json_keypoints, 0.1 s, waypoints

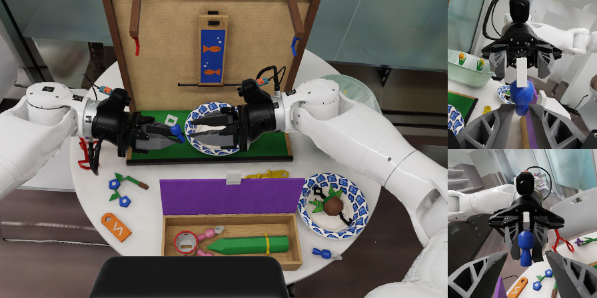R 432 -7 243, 2 99 -14, 92 -7 -37, 37. L 425 29 221, -10 -99 -10, -92 6 39, 13. Camera 3 -3 847, 53 -8 -84, -6 -100 6
{"right": {"points": [429.3, -125.8, 259.8, 405.6, -5.0, 253.4, 458.1, -9.2, 232.2]}, "left": {"points": [437.7, 148.1, 233.1, 410.1, 30.3, 227.3, 440.6, 28.5, 214.3]}}

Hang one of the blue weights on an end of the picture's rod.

{"right": {"points": [426.8, -158.1, 263.9, 403.1, -37.3, 257.1, 455.9, -41.6, 235.8]}, "left": {"points": [438.0, 148.8, 233.0, 416.6, 30.6, 224.5, 435.0, 29.5, 216.6]}}
